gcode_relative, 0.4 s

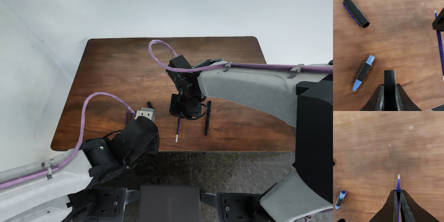R 290 -29 44, 5 16 -99, -11 -98 -17, 4. L 215 68 50, 56 -27 -78, -18 -96 21, 12. Camera 53 1 555, 44 4 -90, 4 -100 -3

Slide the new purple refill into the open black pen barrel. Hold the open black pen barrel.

T1 G91 G1 X28.5 Y-2.6 Z22.5 A12.0 B-3.0 C-9.2 S0.0
T2 G91 G1 X16.2 Y9.9 Z25.1 A-12.4 B1.2 C-9.7 S0.0
